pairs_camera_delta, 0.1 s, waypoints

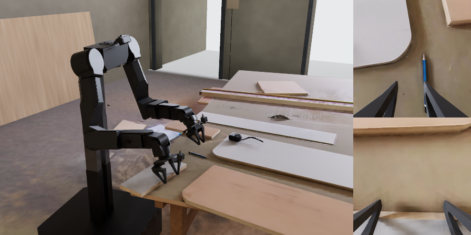R -25 265 1635, 29 95 13, -58 29 -76, 92. L 124 124 1882, 48 87 -9, -63 27 -73, 37. Camera 829, 0 -94 -34

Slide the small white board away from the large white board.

R: position x=-10 y=+2 z=+7 rotation rx=+0.3 ry=-0.3 rz=+0.2 | L: position x=-16 y=+9 z=-4 rotation rx=+0.0 ry=+0.1 rz=-0.1 grip=+2
